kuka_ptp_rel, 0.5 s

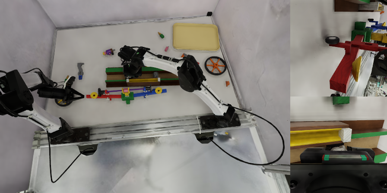R joints 54 146 128 -53 -7 58, 321 71 34, 9 33 -94, 4 94 34, 35. L joints 20 102 45 -66 54 39, 200 329 74, -3 -86 -50, -2 -50 87, 0. Camera -145 5 885, 36 -2 -93, -9 -100 -2

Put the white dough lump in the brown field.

R: PTP_REL {A1 -0.22, A2 0.01, A3 -0.73, A4 0.92, A5 0.83, A6 -0.35}
R: GRIP(32.7)
